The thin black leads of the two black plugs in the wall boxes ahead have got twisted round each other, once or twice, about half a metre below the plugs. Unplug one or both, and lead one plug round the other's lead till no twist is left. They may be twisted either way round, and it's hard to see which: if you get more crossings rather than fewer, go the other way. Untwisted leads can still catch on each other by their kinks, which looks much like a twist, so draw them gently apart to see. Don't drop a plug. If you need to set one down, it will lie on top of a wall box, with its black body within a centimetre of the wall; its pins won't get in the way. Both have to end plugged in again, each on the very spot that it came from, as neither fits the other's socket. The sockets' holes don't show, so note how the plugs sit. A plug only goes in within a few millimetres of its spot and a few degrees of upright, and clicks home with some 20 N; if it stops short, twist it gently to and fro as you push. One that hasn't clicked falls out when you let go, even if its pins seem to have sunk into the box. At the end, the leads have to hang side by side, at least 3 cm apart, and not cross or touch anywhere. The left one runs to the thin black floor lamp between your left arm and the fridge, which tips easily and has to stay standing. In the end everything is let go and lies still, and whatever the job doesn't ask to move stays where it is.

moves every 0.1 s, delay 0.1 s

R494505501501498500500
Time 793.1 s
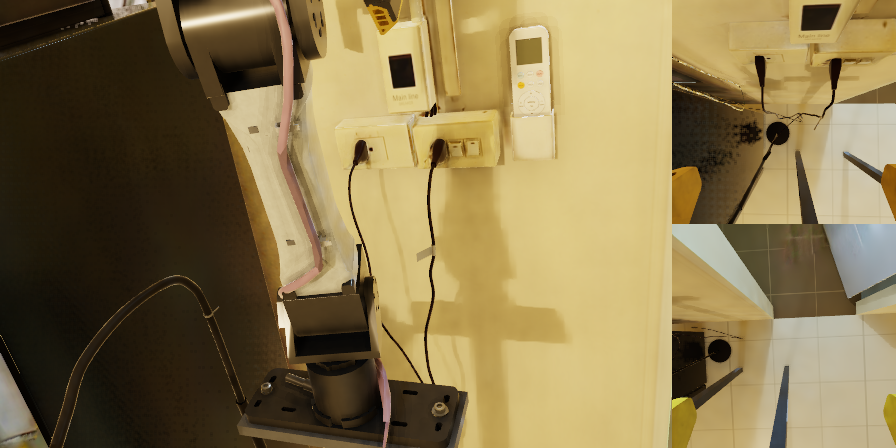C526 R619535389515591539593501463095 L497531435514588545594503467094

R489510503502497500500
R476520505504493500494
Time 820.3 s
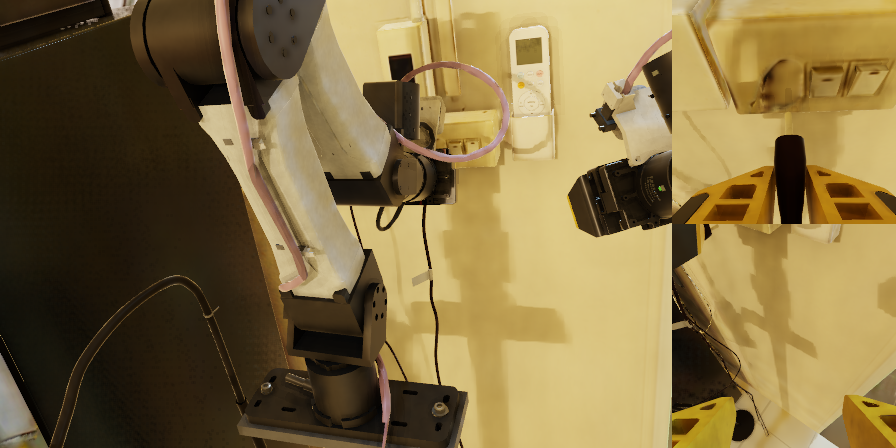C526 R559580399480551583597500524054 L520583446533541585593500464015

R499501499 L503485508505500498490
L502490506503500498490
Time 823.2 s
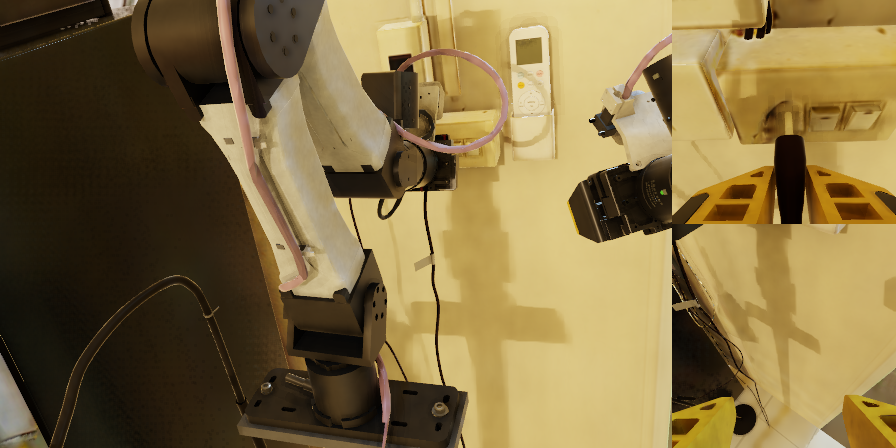C526 R558580398479552582597500525054 L521578449534536587593499464015

L503486510505500499490
L503484511506500498490
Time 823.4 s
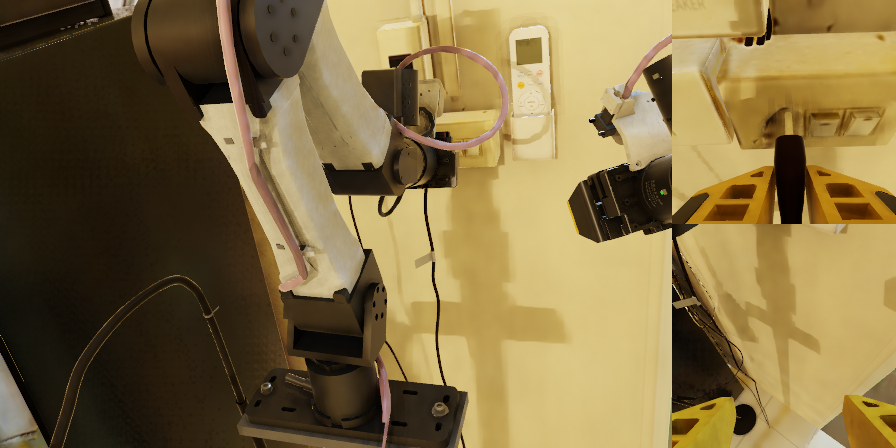C526 R558580398479552582597500525054 L521578449534536587593499464015

L504484512506500498490
L504484513506500498490
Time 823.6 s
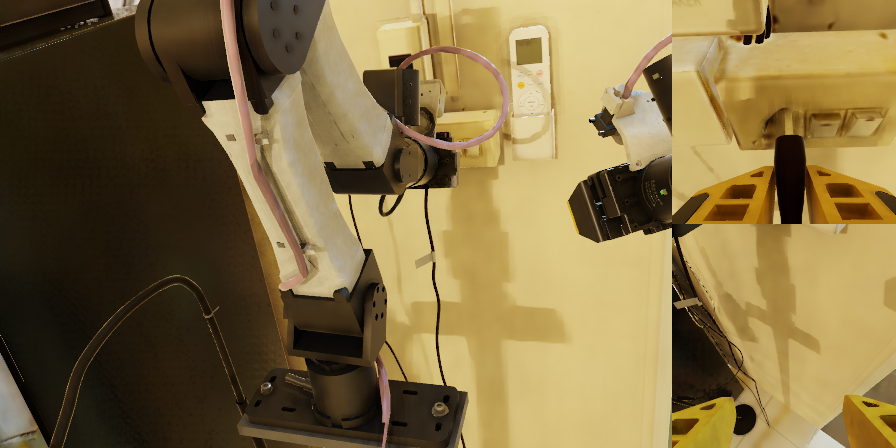C526 R558580398479552583597500525054 L521579450534537586593499464015

L504485514506500498490
L505487514505500499490
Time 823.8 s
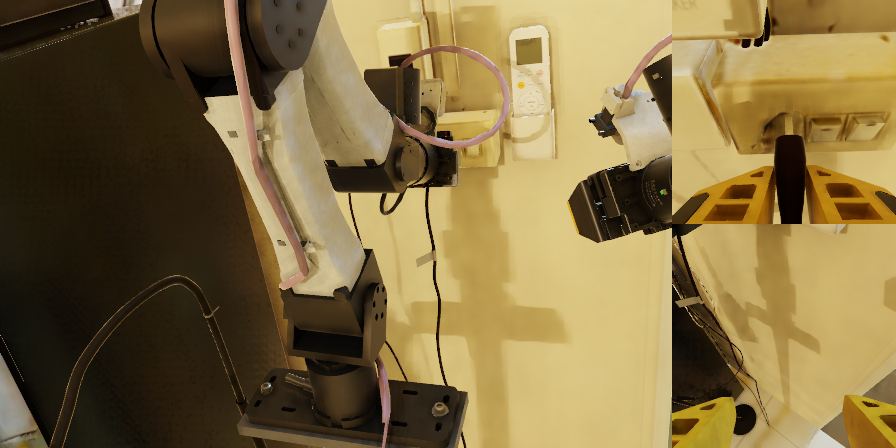C526 R558580398479552583597500525054 L522579451534537586593499464015

L505486515505500498490
L505486515505500498490
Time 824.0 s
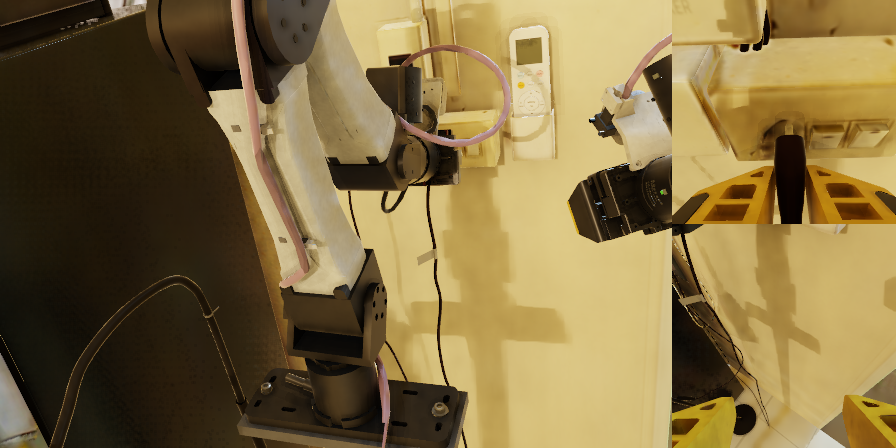C526 R558580398479552583597500525054 L522579453534537586593499464015

L504486512505500498490
L500500500500500500490
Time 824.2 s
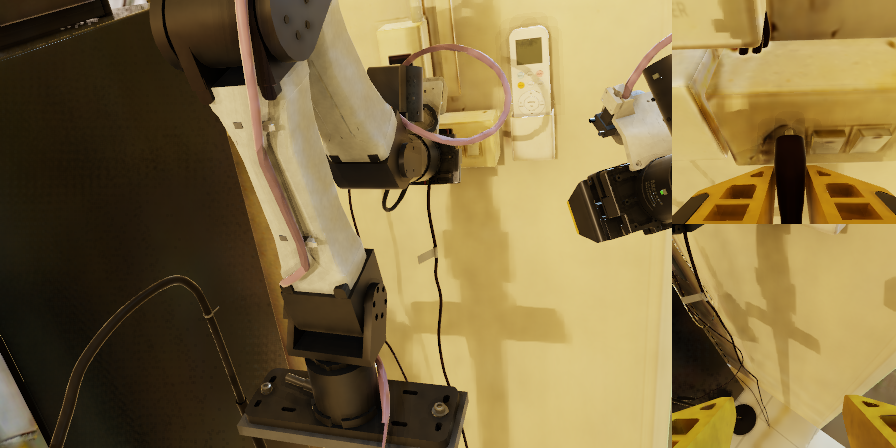C526 R558580398479552583597500525054 L522579453534537587593499464015

hold
hold
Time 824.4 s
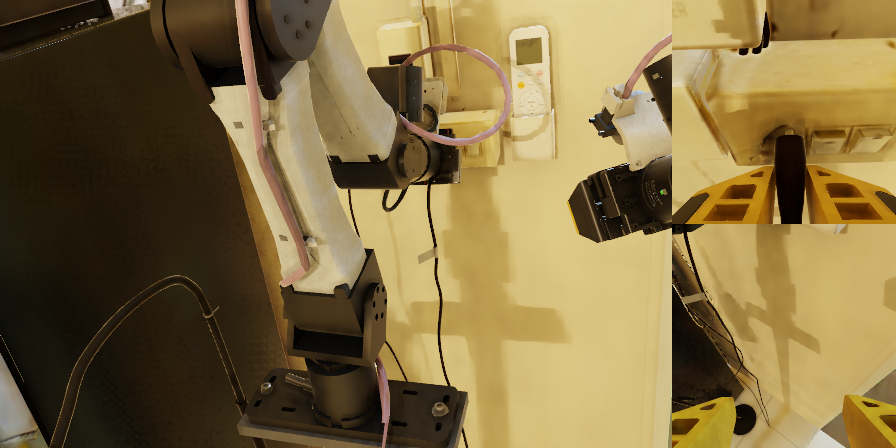C526 R558580398479552583597500525054 L522579453534537587593499464015

hold
L503485509505500498490
L506471519510500496490
L507463522513500495490
L508454525516500494490
L508447527518499493490
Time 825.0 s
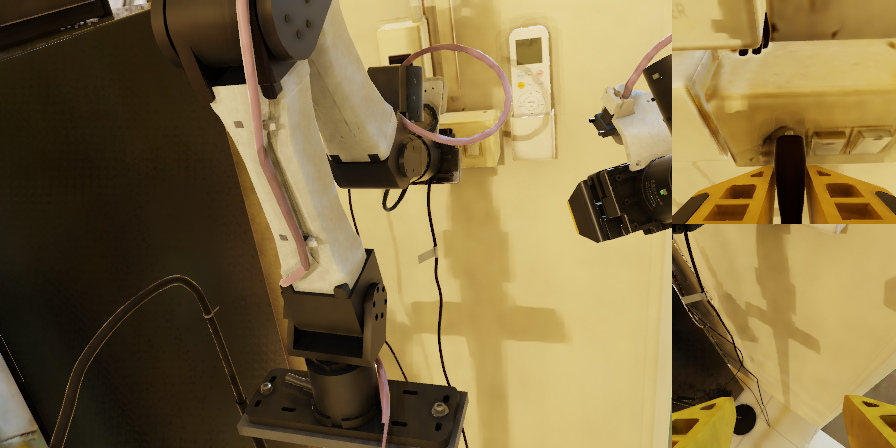C526 R558580398479552583597500525054 L523579453534537587593499464015

L509440528520499492490
L508441526520499492490
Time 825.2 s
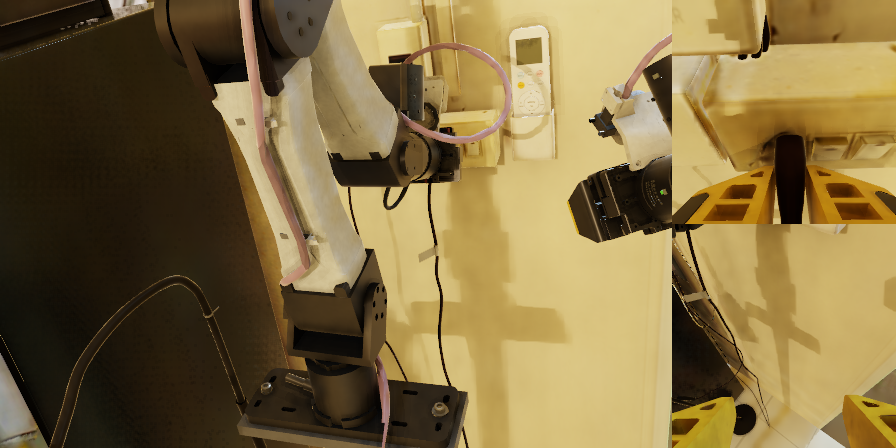C526 R558580398479552583597500525054 L523579454534537586593499464015

L507441524520500492490
L506457518515500494490
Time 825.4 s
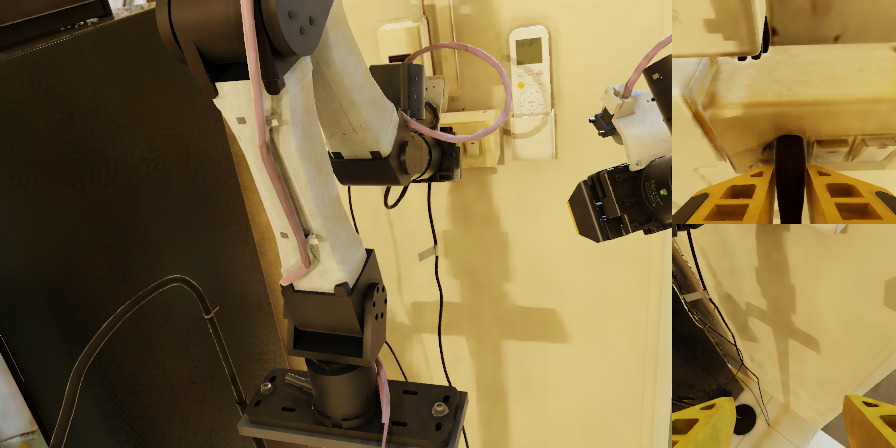C526 R558580398479552583597500525054 L523579454534537586593499464015

L504473512510500496490
L502487506505500498490
L500501500501501500490
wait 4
L499500499501501500539
L499500497501500500539
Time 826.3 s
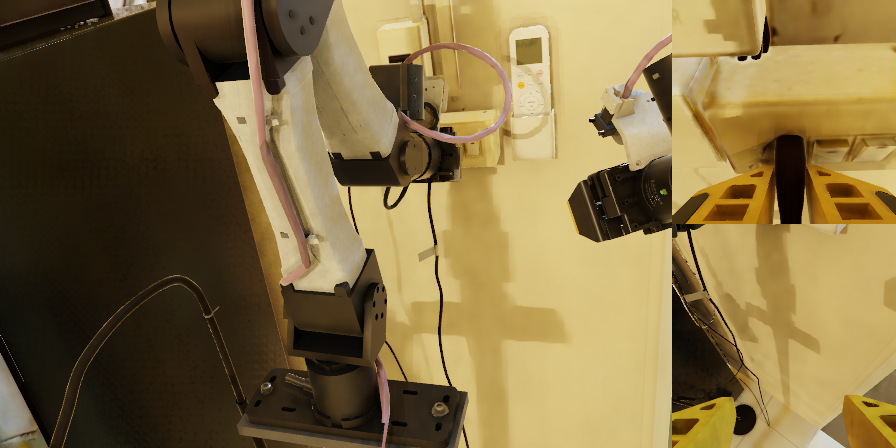C526 R558580398479552583597500525054 L523579454534537587593499464020

L495500487500500501529
L491504477
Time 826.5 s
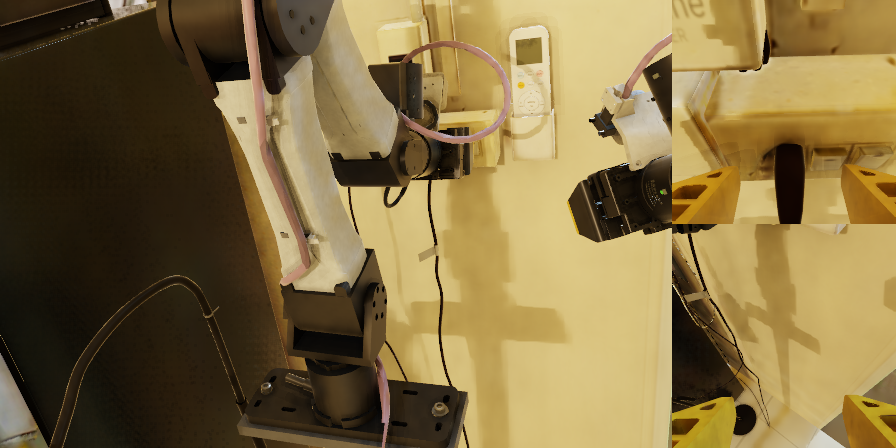C526 R558580398479552583597500525054 L523577454535535587593499463053

L487500466496500503500
L485498462493500504500
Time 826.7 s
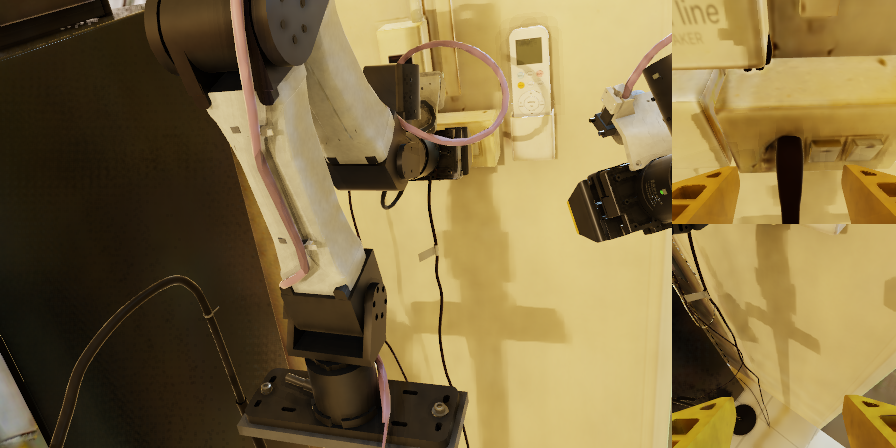C526 R558580398479552583597500525054 L522576451535533588593499463053

L484488461485499507500
L484484459476499511500
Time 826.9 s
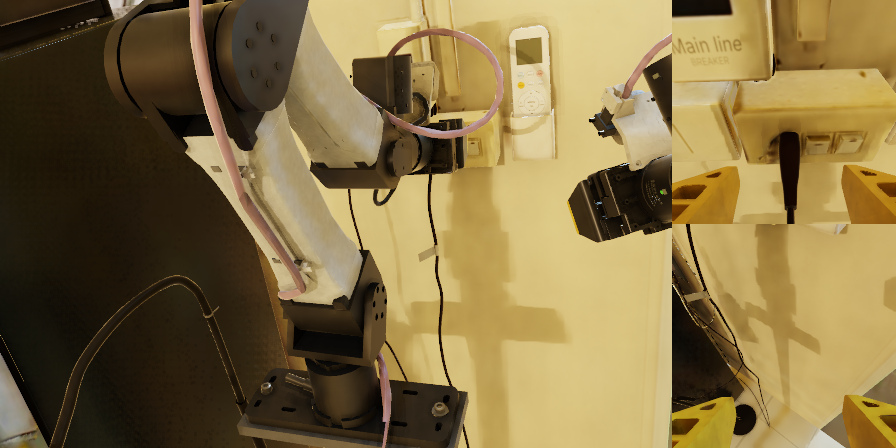C526 R558580398479552583597500525054 L519568445535530589593499463053

L485484461470498514500
L485488461467498515500
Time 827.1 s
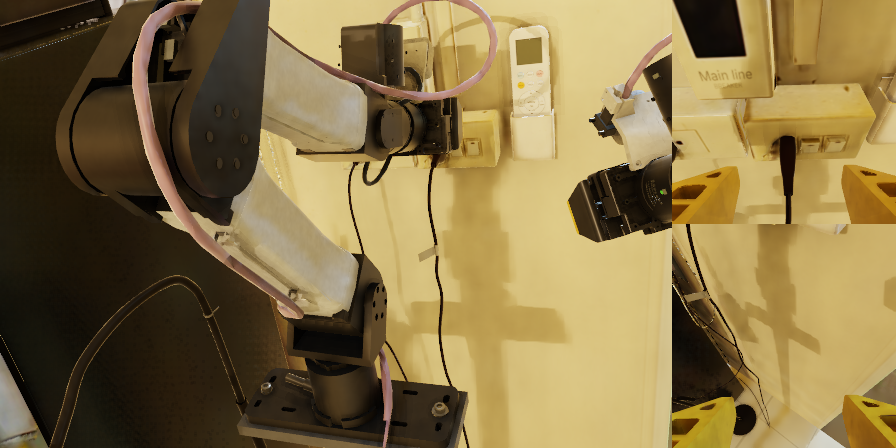C526 R558580398479552583597500525054 L519560443535533587593499463053

L484509464468498515500
L484524466470498514500
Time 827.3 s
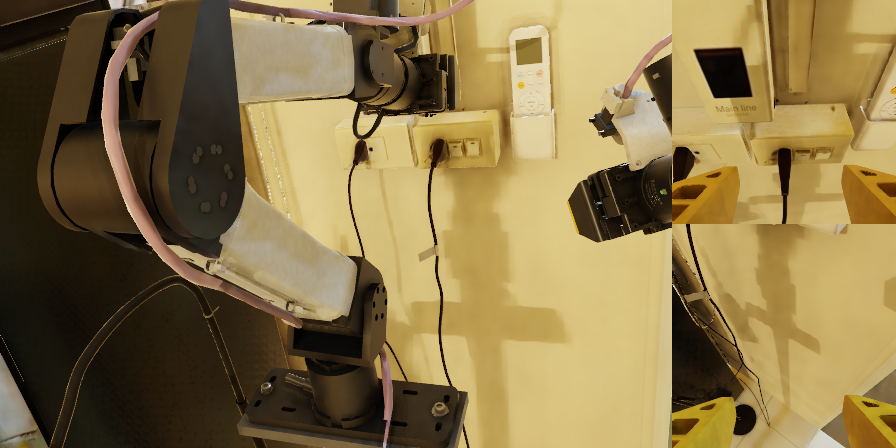C526 R558580398479552583597500525054 L518551439534544583593499463053

L486530473477498511500
L490525480483498508500
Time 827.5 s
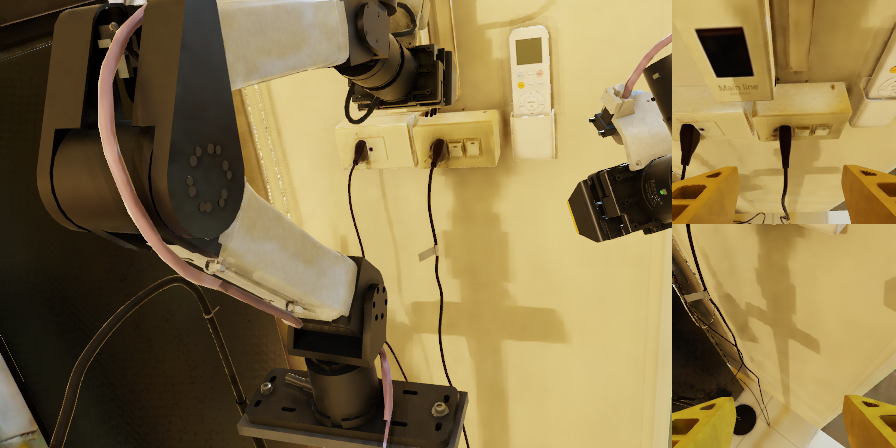C526 R558580399479552583597500525054 L516554436531554578593499463053

L492518486489498505500
L494510490493498504500
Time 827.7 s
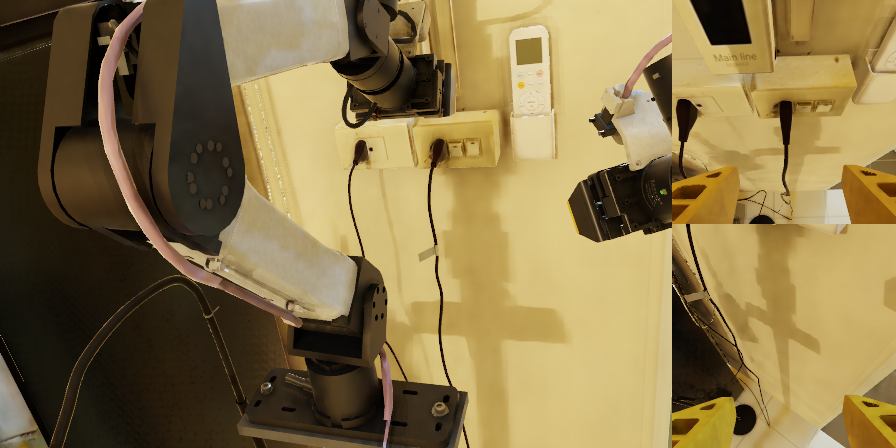C526 R558580399479552583597500525054 L516557434529559575593499464053

L496506492495499503500
L496504493496499503500
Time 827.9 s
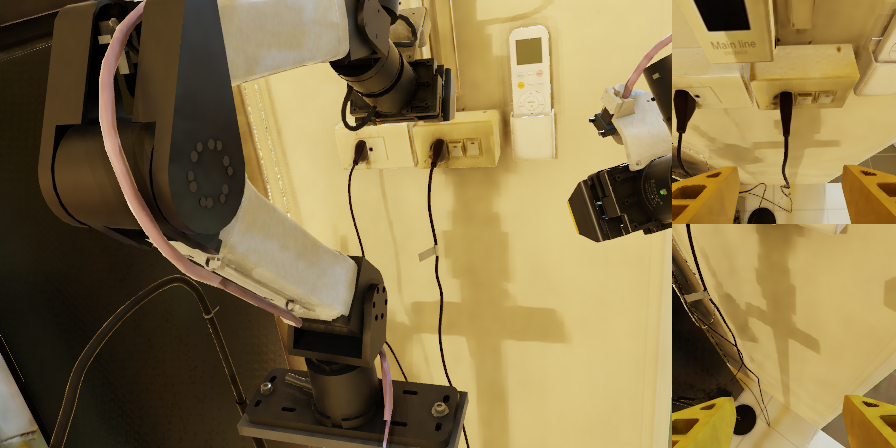C526 R558580399479552583597500525054 L515557434529561574593500464053

L497503495497499502500
L497502496
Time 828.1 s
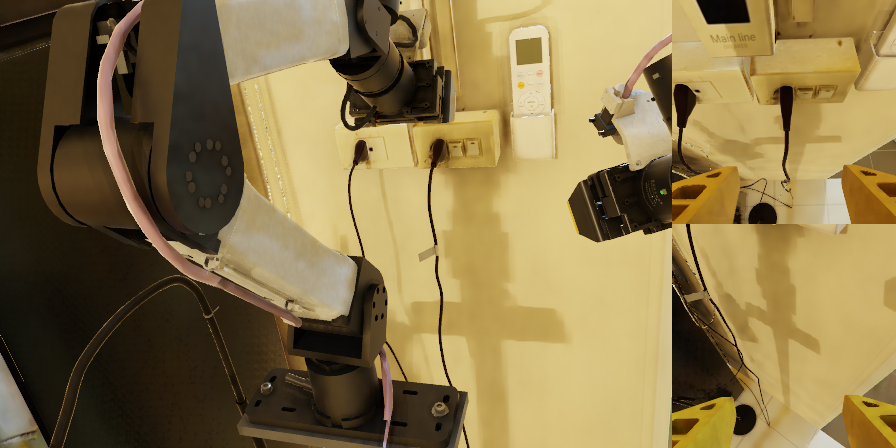C526 R558580399479552583597500525054 L515558433528562573593500464053

L498501498
hold
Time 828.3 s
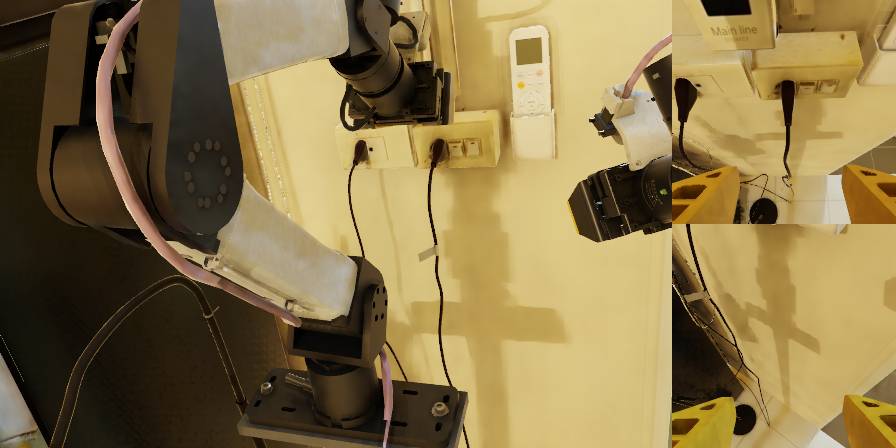C526 R558580399479552583597500525054 L514559432527564572594500465053

hold
L501498500
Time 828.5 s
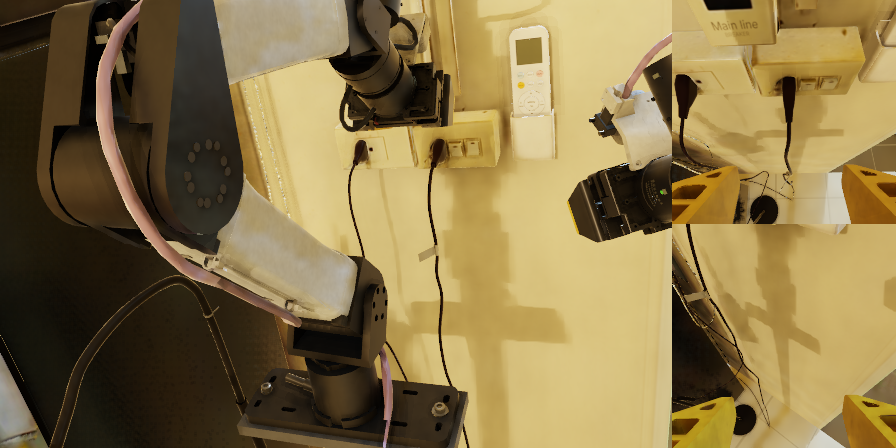C526 R558580399479552583597500525054 L514559432527564572594500465053

hold
hold
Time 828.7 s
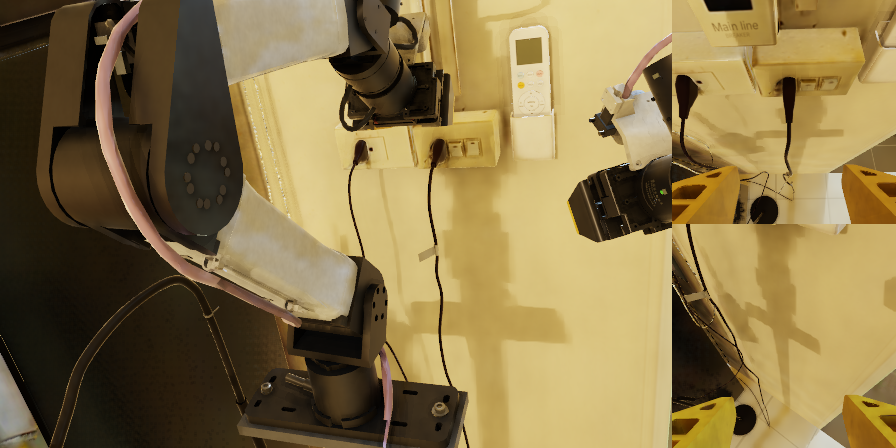C526 R558580399479552583597500525054 L514558432527564572594500465053

hold
hold
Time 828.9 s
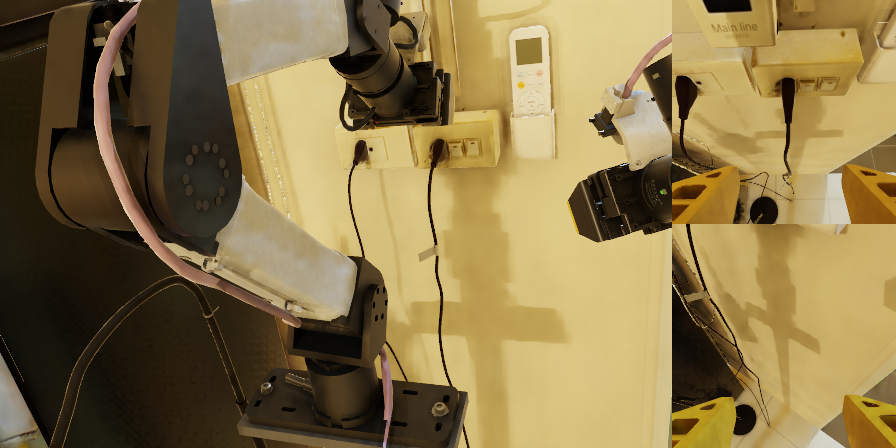C526 R558580399479552583597500525054 L514558432527563572594500465053

hold
hold
